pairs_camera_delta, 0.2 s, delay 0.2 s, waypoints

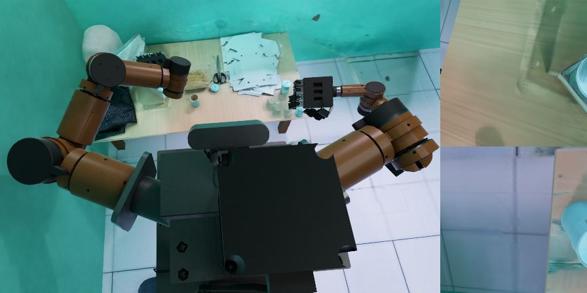R 367 -177 1332, 4 20 98, 81 56 -15, 31, tips -92 -76 146, -99 -118 147, -66 -123 144, -37 -90 42, -19 -109 34. L -268 -323 1388, 14 53 83, -89 -30 34, 55, tips -94 73 150, -107 129 151, -82 149 153, -37 91 42, -19 109 34. Camera 1224, -2 -39 -92

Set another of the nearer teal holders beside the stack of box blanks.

R: position x=+0 y=-2 z=-6 rotation rx=-0.2 ry=+0.5 rz=-0.2 grip=-6 thumb thumb_x=+1 thumb_y=+0 thumb_z=+0 index index_x=+0 index_y=+0 index_z=+0 middle middle_x=+4 middle_y=+5 middle_z=-2 ring ring_x=+0 ring_y=+0 ring_z=+0 little little_x=+0 little_y=+0 little_z=+0 | L: position x=+0 y=-2 z=-6 rotation rx=+0.0 ry=+0.0 rz=+0.1 grip=+1 thumb thumb_x=+0 thumb_y=+0 thumb_z=+0 index index_x=-1 index_y=+2 index_z=+1 middle middle_x=-1 middle_y=+2 middle_z=+0 ring ring_x=+0 ring_y=+0 ring_z=+0 little little_x=+0 little_y=+0 little_z=+0
